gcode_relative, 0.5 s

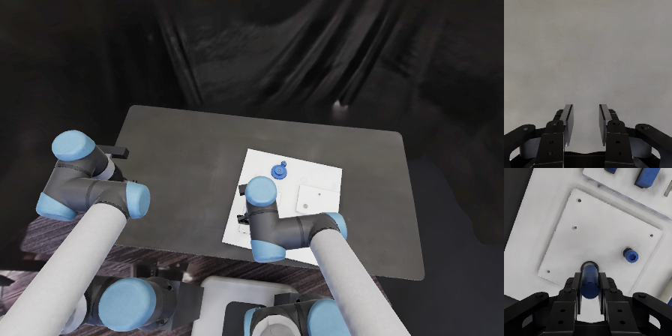R 274 -52 70, 0 0 -100, 30 -95 0, 15. L 310 381 140, 0 -1 -100, 0 -100 1, 25. Camera 40 -42 951, 44 3 -90, 10 -100 2

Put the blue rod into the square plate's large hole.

T1 G91 G1 X0.3 Y-0.3 Z-2.2 A0.0 B0.0 C0.0 S0.5
T2 G91 G1 X0.0 Y0.0 Z0.0 A0.0 B0.0 C0.0 S25.0
